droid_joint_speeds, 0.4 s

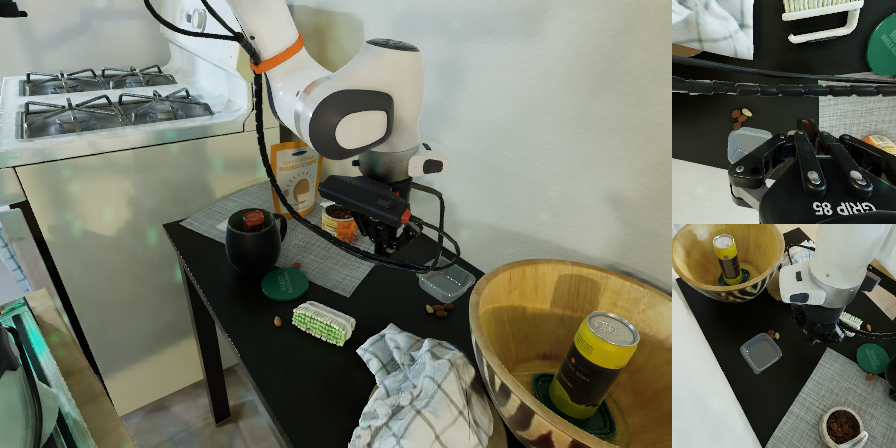R joints -7 22 -4 -129 7 157 -24, 557 -111 91, 9 0 -100, -12 99 -1, 12. Camera 95 -437 502, 61 58 -54, 71 -70 5

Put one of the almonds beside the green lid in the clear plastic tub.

[-0.06, 0.25, -0.02, 0.37, 0.08, -0.07, 0.13, 1.00]
